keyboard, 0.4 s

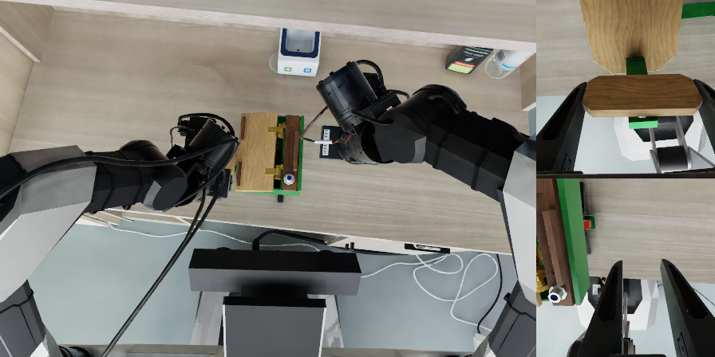R 130 604 200, -2 96 28, 100 4 -6, 27. L -114 685 166, 4 96 29, 99 0 -13, 75. Camera 830, 0 97 23, 100 0 0

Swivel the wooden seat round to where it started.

L> a19 w7 e22 x41
